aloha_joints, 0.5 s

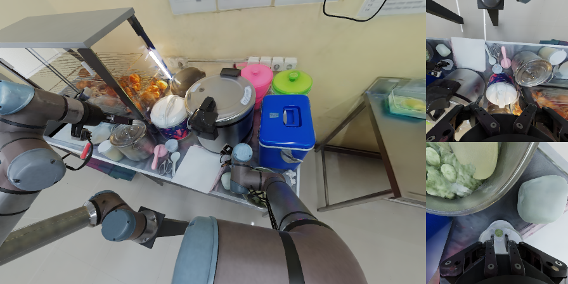R joints 97 -78 132 -161 -83 -22, 464 -84 44, 26 16 -95, -52 86 0, 28. L joints 73 -127 112 -103 -81 -16, 372 378 432, 50 2 -87, -3 100 0, 88. Camera 122 -164 847, 47 27 -84, 29 -95 -14
[1.272, -2.215, 1.959, -1.801, -1.409, -0.276, 1.00, 1.695, -1.353, 2.309, -2.805, -1.448, -0.391, 0.32]

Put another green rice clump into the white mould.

[1.272, -2.215, 1.959, -1.801, -1.409, -0.276, 1.00, 1.691, -1.466, 2.318, -2.712, -1.453, -0.397, 0.39]
